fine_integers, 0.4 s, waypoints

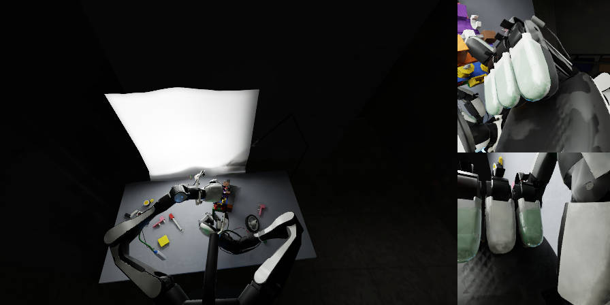R 343 33 128, 57 -2 -82, -11 -99 -4, 8, tips 44 87 62, 47 56 70, 19 76 -1, 32 72 -13, 47 73 -29. L 430 25 300, 47 0 -88, -6 -100 -4, 14, tips 15 -91 64, 20 -53 70, 9 -76 -4, 27 -74 -14, 44 -77 -30. Camera -43 -41 1200, 63 -2 -78, -2 -100 1
34332,3349,12822,-29825,1809,-9356,848,4392,8695,6198,4726,5617,6954,1925,7598,-115,3202,7218,-1304,4660,7274,-2868,42955,2549,29959,-30266,1111,-7550,1421,1545,-9073,6416,1985,-5300,6991,897,-7585,-430,2716,-7422,-1410,4442,-7715,-2966

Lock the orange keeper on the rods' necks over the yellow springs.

34333,3344,12817,-29826,1816,-9350,0,4411,8739,6198,4725,5625,6951,1925,7598,-115,3202,7218,-1304,4661,7274,-2867,40898,-1608,29222,-29958,2636,-9118,0,1545,-9081,6418,1985,-5298,6992,896,-7585,-430,2715,-7421,-1410,4441,-7714,-2967
